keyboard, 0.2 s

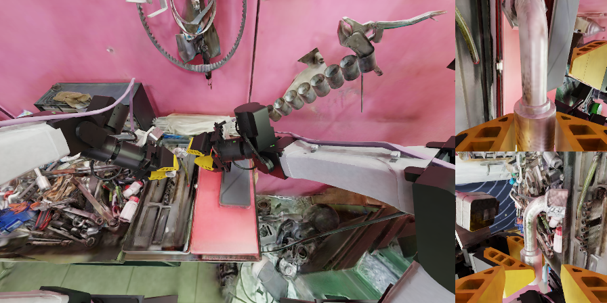R -90 385 283, -94 33 9, 33 94 -6, 42. L -150 401 250, 71 70 11, 69 -71 9, 26. Camera 557, 0 79 61, 100 1 0

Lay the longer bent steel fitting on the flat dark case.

R> x1 L> x26
